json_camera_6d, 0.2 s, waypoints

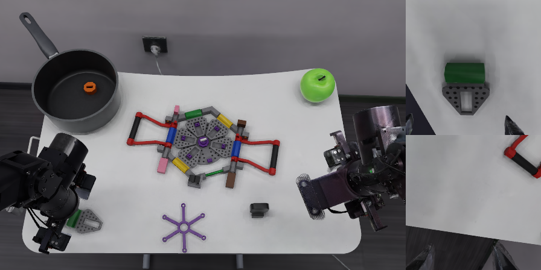R 251 89 720, -6 23 97, -33 -92 20, 48. L -254 162 782, -2 43 90, 28 -87 42, 71. Camera 841, 2 -42 -91
{"right": {"position": [0.251, 0.089, 0.720], "rotation": [-0.940, 0.313, -0.133, -0.335, -0.922, 0.197], "gripper": 0.048}, "left": {"position": [-0.254, 0.162, 0.782], "rotation": [-0.961, -0.257, 0.102, 0.275, -0.866, 0.418], "gripper": 0.071}}

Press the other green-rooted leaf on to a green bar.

{"right": {"position": [0.251, 0.089, 0.720], "rotation": [-0.940, 0.313, -0.133, -0.335, -0.922, 0.197], "gripper": 0.047}, "left": {"position": [-0.253, 0.169, 0.801], "rotation": [-0.961, -0.256, 0.103, 0.276, -0.865, 0.418], "gripper": 0.072}}
